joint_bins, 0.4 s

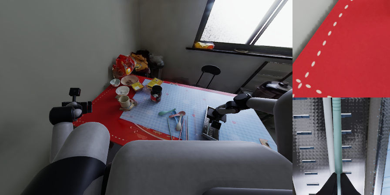R joints -37 73 -56 -86 -52 -41 -40, 391 -406 53, 0 -3 -100, 55 84 -2, 3. L joints 28 28 51 -147 21 74 -16, 410 468 200, 70 33 -63, 25 -94 -22, 89. Torso joints 650. Base. Camera 61 59 627, 71 1 -71, 1 -100 0

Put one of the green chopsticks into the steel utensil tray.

137 118 133 139 117 128 137 0 128 128 128 128 128 128 128 253 128 128 128 128
